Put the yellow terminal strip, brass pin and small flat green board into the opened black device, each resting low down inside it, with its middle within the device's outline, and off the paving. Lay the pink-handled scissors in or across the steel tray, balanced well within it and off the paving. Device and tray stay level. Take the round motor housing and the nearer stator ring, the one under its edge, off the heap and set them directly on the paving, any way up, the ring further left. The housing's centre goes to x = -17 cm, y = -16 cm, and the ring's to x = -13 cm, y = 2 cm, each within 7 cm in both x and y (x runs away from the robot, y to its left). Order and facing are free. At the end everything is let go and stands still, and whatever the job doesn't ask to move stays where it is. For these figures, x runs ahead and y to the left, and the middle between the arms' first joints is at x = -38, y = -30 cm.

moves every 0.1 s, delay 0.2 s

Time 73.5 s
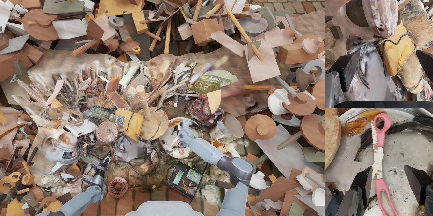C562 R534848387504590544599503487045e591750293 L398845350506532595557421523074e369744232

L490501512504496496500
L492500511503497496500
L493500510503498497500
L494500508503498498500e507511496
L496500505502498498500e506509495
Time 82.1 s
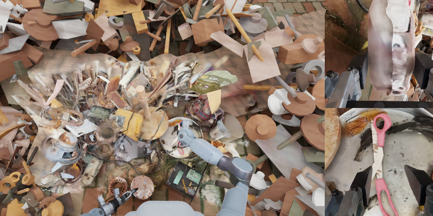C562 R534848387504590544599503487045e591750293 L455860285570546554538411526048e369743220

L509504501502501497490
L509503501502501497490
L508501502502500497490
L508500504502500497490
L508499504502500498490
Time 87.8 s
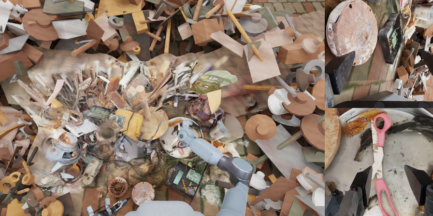C562 R534848387504590544599503487045e591750293 L444849272572543554536410524085e363729219

done
